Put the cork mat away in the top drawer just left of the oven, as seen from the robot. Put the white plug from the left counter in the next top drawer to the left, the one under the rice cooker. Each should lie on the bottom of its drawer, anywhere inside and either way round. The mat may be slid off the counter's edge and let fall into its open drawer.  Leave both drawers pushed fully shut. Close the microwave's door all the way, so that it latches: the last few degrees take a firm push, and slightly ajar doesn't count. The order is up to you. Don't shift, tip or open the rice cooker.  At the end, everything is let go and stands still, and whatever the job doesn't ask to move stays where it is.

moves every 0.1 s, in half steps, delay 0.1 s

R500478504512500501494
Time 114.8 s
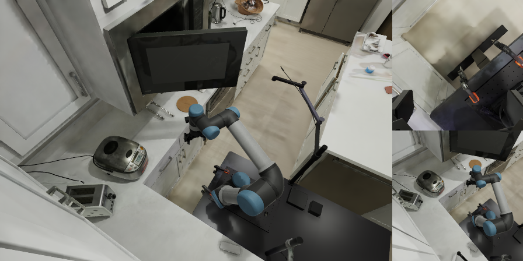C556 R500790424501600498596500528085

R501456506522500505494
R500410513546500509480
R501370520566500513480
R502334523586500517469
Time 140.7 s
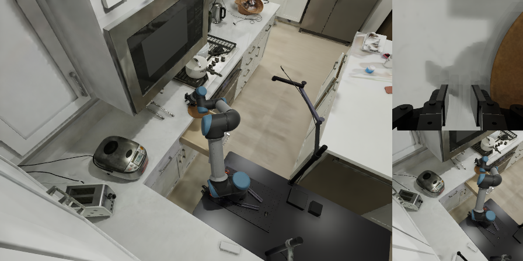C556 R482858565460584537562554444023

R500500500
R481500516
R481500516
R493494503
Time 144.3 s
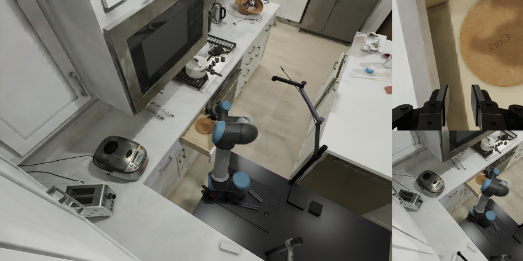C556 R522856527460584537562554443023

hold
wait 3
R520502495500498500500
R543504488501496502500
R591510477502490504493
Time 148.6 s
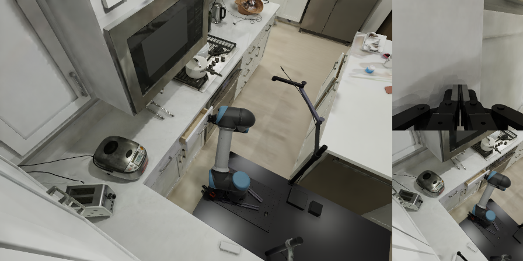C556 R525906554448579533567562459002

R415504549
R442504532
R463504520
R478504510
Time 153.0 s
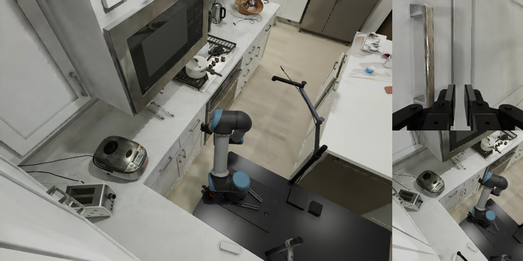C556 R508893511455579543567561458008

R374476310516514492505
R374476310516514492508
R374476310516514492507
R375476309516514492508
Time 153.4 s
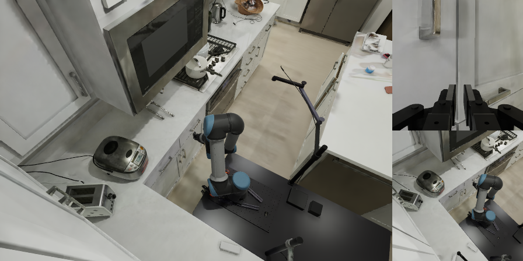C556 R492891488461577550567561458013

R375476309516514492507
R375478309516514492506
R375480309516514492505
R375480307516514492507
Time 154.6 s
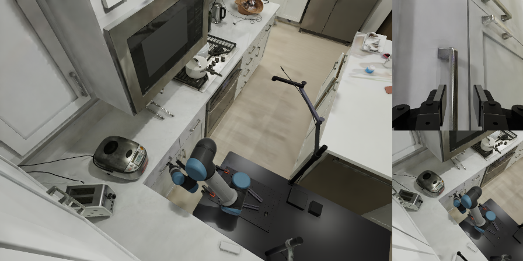C556 R452886428477571567567561458027

R469490457
R483492477
R490492489
R496492495
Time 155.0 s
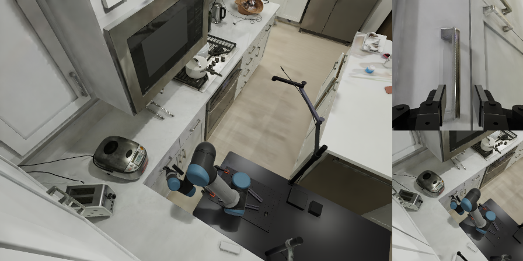C556 R449885423478570568567561459027

R496494497
R497494499
R498496501
hold
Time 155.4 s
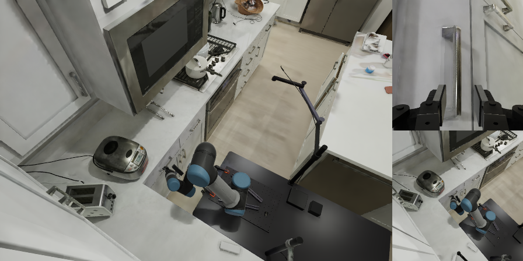C556 R448885423478570568567562459027

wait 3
R493518514
R484536527
R476562547
R468582562
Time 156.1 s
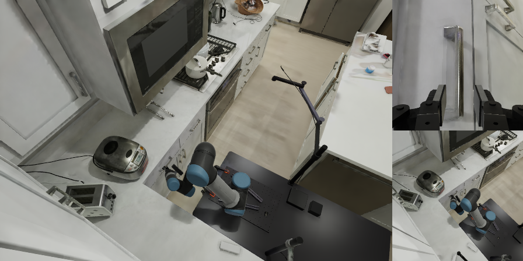C556 R447886425478569568567562459027

R469584566
R473580564
R479570559
R485560552
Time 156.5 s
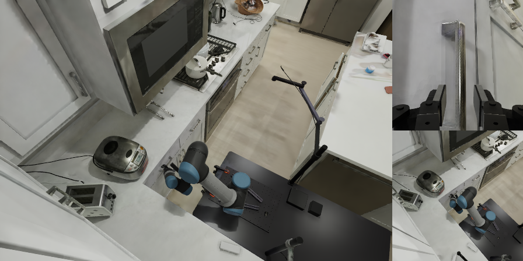C556 R443895433478569568567562459027

R490544536501500497489
R495530522501500497489
R497520512499500498489
R501514506
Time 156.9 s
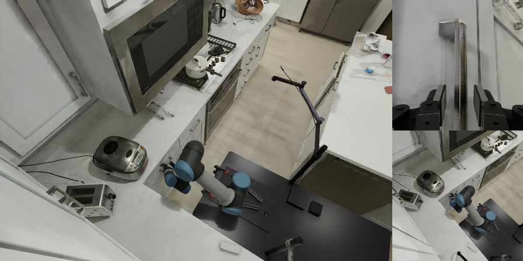C556 R442900437478569569567562459020

R502510504
R503508501
R503504501
hold
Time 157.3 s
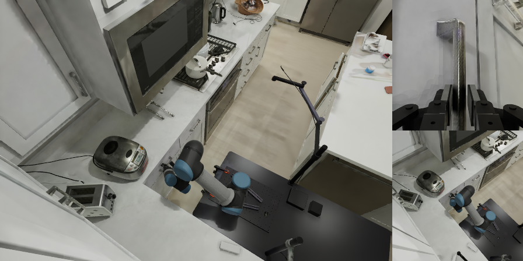C556 R442901437478570568567562459016

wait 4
R506500495
R514500491
R527500483
R539500475
R564500458
R587500445
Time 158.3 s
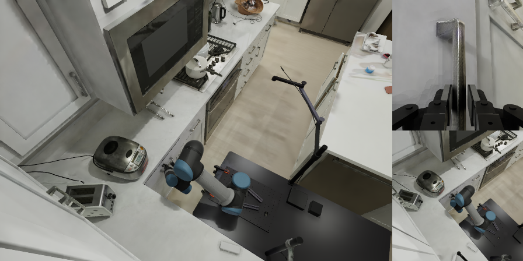C556 R445901435478570568567562459016

R618500426
R644500411
R663500400
R673500393
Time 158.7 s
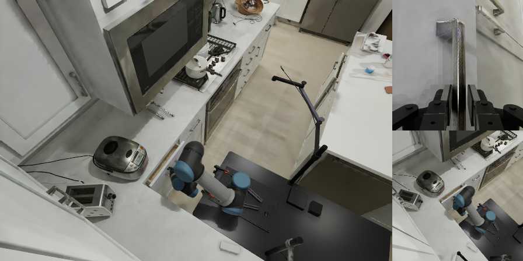C556 R459901427478569568567562459016

R669500395
R663500400
R635500416
R611500431
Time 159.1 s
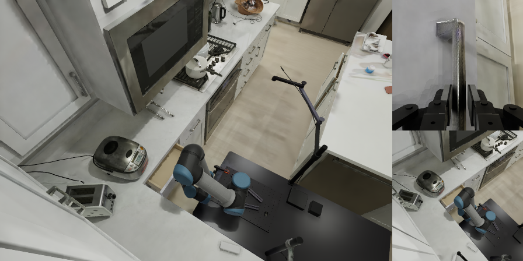C556 R478901415478569569567562459016

R575500453
R546500471
R525500483
R514500491
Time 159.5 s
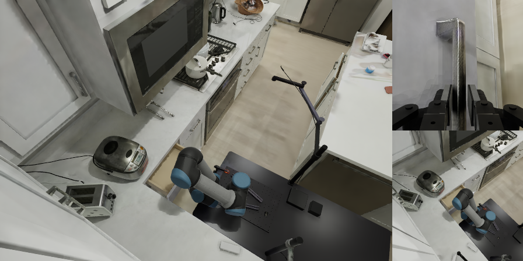C556 R487901410478570568567562459016

R506500495
R505500496
R503500496
R503500496
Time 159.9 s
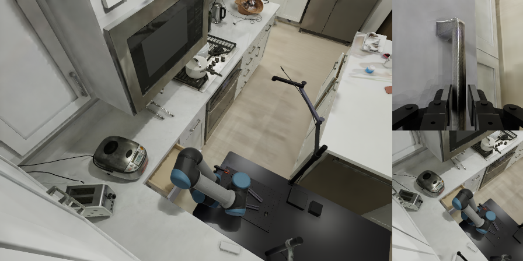C556 R488901409478570568567562459016

R507482481502500499512
R511466468502500499512
R506426442490496498512
R500390420479494497512
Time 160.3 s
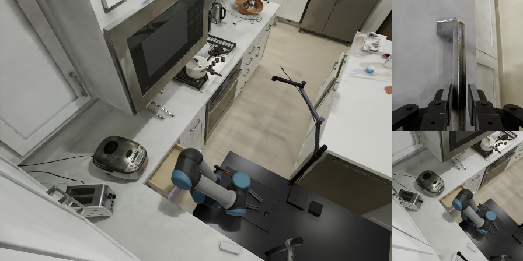C556 R488899407479570568567561458024

R483362408463490496500
R484378421465490497500
R475364419454488496500
R481392438463490496500
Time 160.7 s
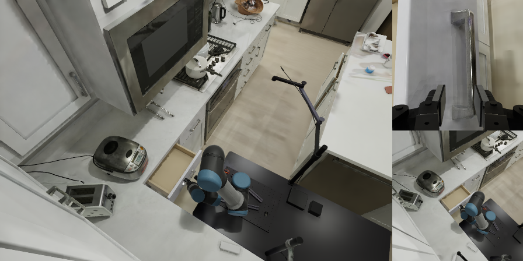C556 R486885398478579558570554453028

R474372428454490496500
R471354416445490495500
R483338391438500496500
R497328368434510496500
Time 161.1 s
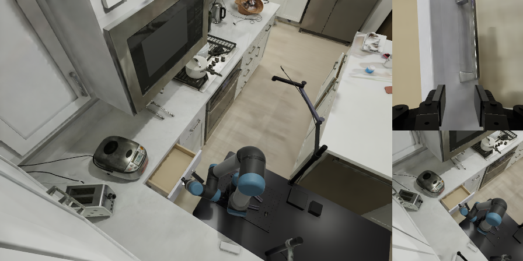C556 R482870389478589539573542446028

R530338346439530498507
R559352332445546497507
R590380322456564497513
R612402318465576497513
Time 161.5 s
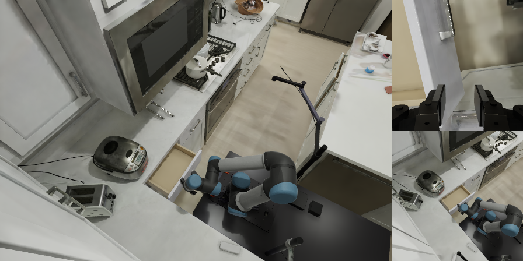C556 R486852371483597518565525429033

R628422317473584495513
R637434319477590493511
R642442319480592494512
R645446320481594493510
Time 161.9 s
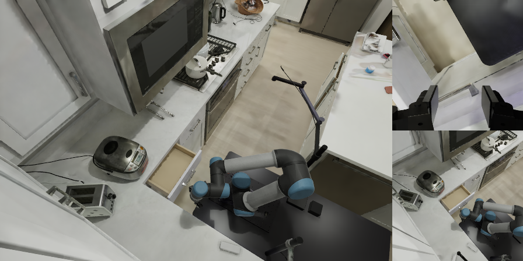C556 R503843346492599510532512406045

R645448320481592493512
R645448320481592493510
R644454318483584493510
R645460317484576494508
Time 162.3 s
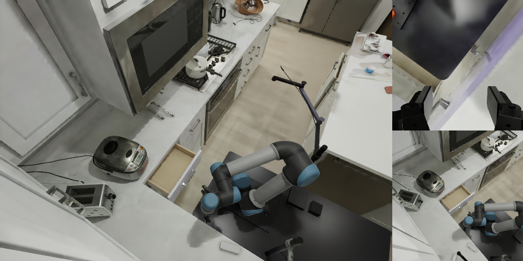C556 R517838327497600505499505400054

R643470316488556494506
R641480317492542497500
R627490331495524498500
R615496345497514499500
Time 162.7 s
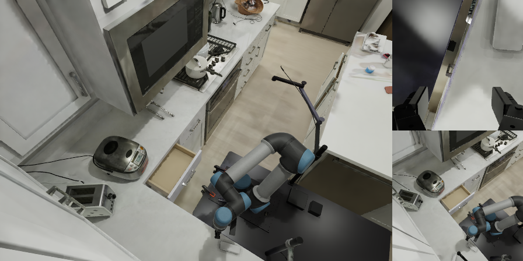C556 R534835305500600501476501403060

R593498376498506501500
R572498401
R550498434
R531498459
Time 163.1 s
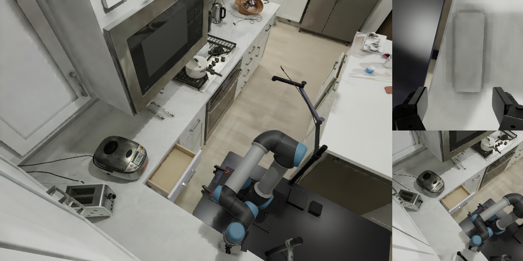C556 R544836291501600501473501404060

R517496476
R507496488
R503496492
R502496495
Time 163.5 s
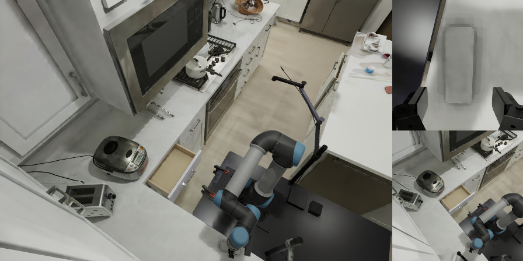C556 R546836288501600501473501404060

R500496496
R501496497
hold
hold
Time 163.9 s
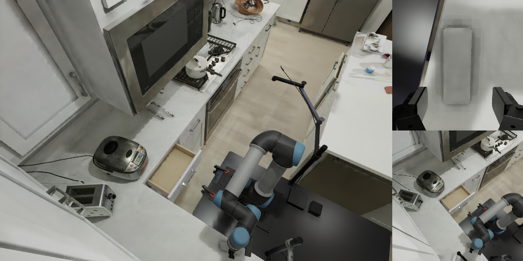C556 R547835288500600500473500404060

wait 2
R501522502
R505546502
R508582503
R513614505
R513620505
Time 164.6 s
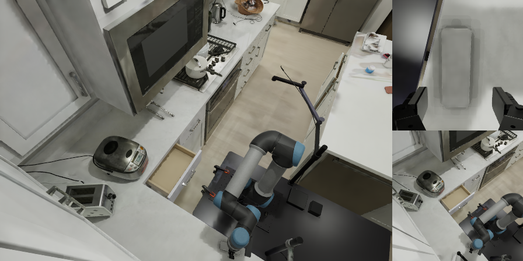C556 R547843288500600500474500404060

R511616504
R509600505
R504586505
R504560505502500499460
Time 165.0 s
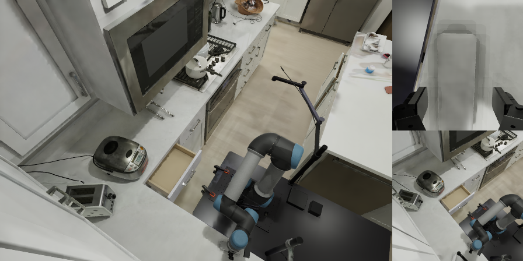C556 R548854288500600500474500404060

R503540505502500499460
R503524505502500499460
R503516505
R504510503499500498460
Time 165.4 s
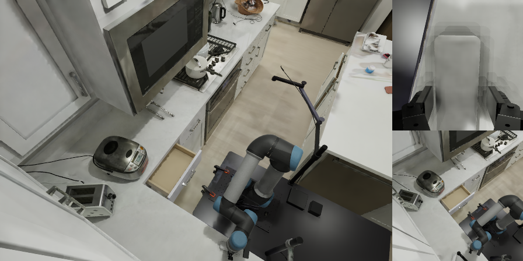C556 R548858288500600500474500404038

R504506505499500498463
R504506505501500497463
R504506505501500497463
R504506505
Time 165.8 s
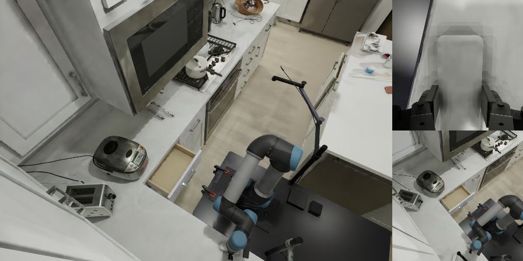C556 R548858288500600500474500404038

R503506505
R503506505
R503506505
R502486508
R498466510
R493438514
R490412516
R488412517
R489418514
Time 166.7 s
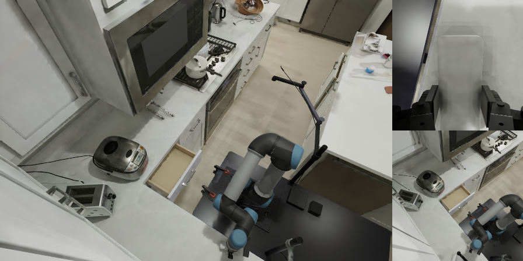C556 R547850289500600500474500404038

R492442511
R495464507
R498480505
R499490503
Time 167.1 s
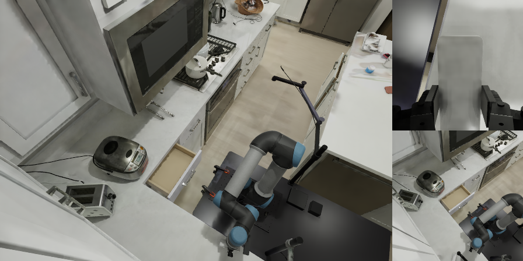C556 R546843290500600500474500404038

R501496502
hold
hold
hold
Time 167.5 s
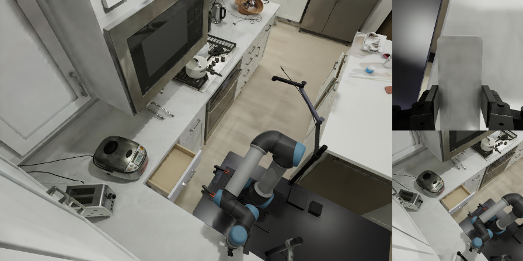C556 R546842291501600500474500404038

hold
hold
hold
hold
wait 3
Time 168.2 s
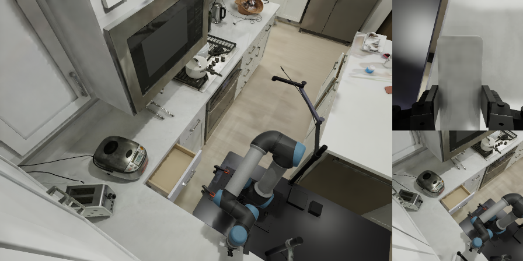C556 R546843291501600500473500404038

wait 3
R479498512500494500490
R459498526500486500490
R419498552500470500490
R385496575498458501490
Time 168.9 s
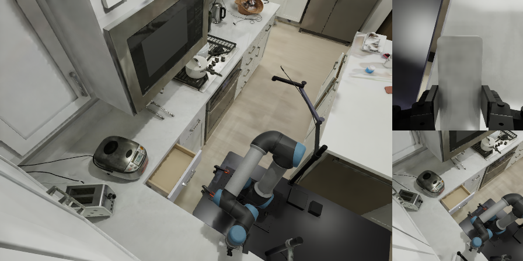C556 R542843293501600500479501402038

R353496597498446501490
R332496611498438501490
R319496622500432500490
R313496627500428500490
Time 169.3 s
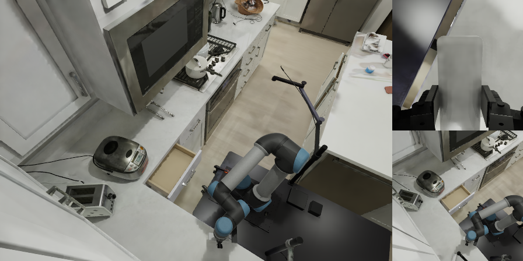C556 R526843303501600500500500400038

R308496632500428500490
R306494633501426502490
R304492632499426503490
R302492632499426503490
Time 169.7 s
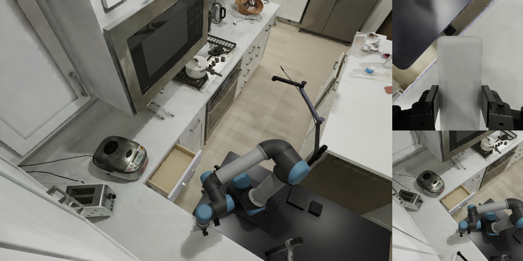C556 R500843320501600500534500406038

R303492634498428501490
R303492634500428500490
R309494642500430500490
R314496649501432502490
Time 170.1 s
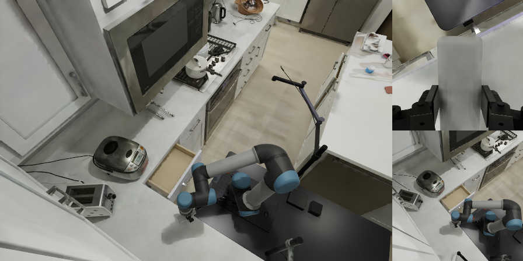C556 R480842334501600500557500418038

R328500664501436502490
R340504676499440503490
R366508693499448503490
R388512706500456500490
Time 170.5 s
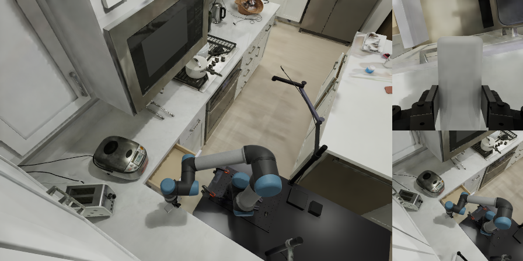C556 R460843353501600500577500436038

R423518719500468500490
R450524725500480500490
R475540727501488502490
R492556725501494502490
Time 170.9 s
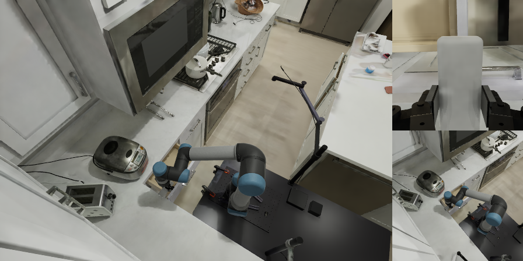C556 R451845378501600500585499447038

R503590705
R509622686
R512660645
R511688610
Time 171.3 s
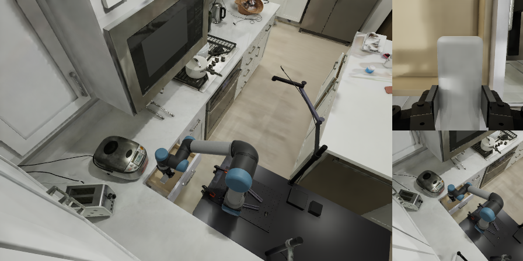C556 R451860404500600500585500448037

R510702573
R508708549
R508690530
R508670521
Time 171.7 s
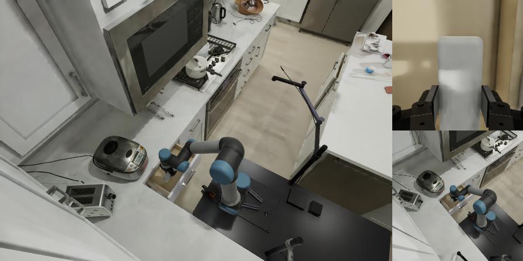C556 R452881411500600500585500448037

R506634513
R504606509
R503582507
R503566505
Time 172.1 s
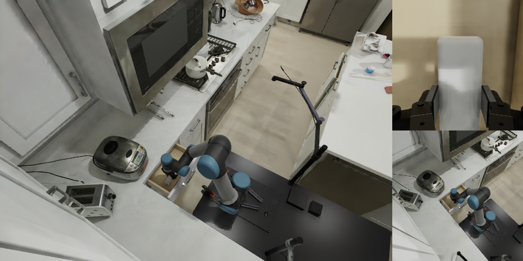C556 R452898412500600500585500448037

R502546504
R500530504
R500516504
R500508504
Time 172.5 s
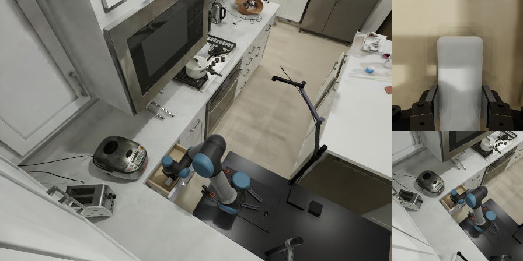C556 R452902412500600500585500448038

R500504504
R500502504
R500500504
hold
hold
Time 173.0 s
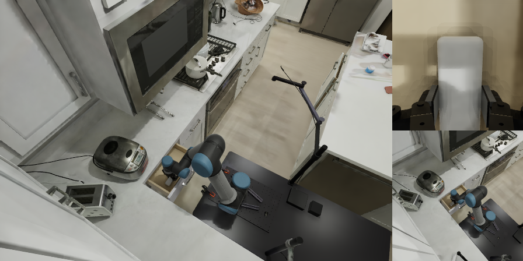C556 R452903412500600500585500448038

hold
hold
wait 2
R500500500500500500519
R500500500500500500519
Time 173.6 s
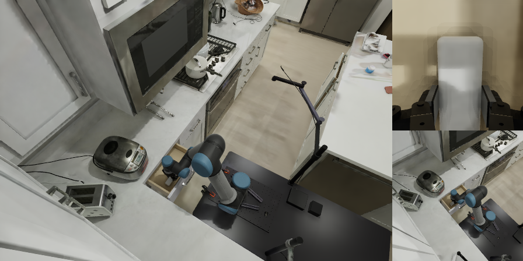C556 R453903412500600500585500448038

R500500500500500500519
R500500500500500500519
R500500500500500500518
hold
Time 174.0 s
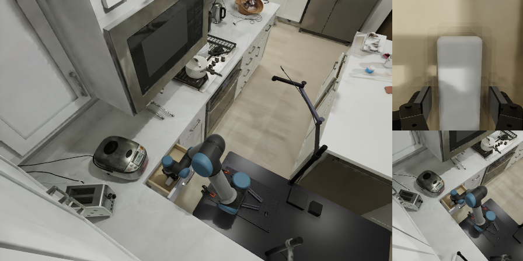C556 R453903412500600500585500448057

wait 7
R499476498
R499454498
R501402497
R503360496
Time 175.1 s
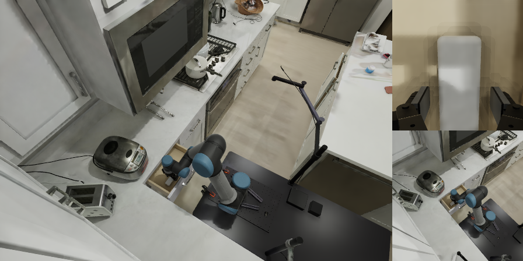C556 R453900412500600500585500448056

R510322489504500505500
R519298480508500507500
R548316448525504524479
R576340417543506539479
